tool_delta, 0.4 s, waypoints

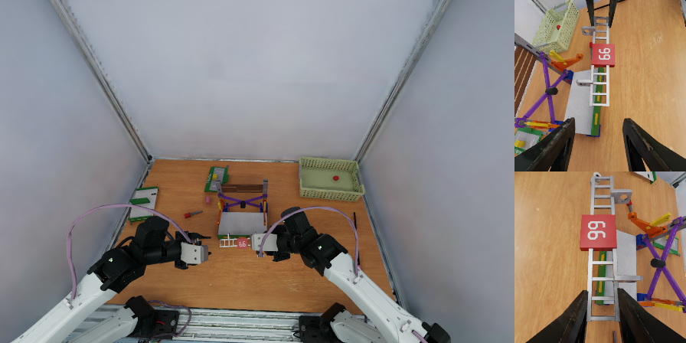R 18 690 268, -65 69 31, -6 -45 89, 25. L -156 663 243, 74 57 34, 6 45 -89, 43. Camera 895, 0 77 63, 100 0 0

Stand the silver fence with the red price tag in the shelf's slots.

R523538472524502537475 L529494495514477522489
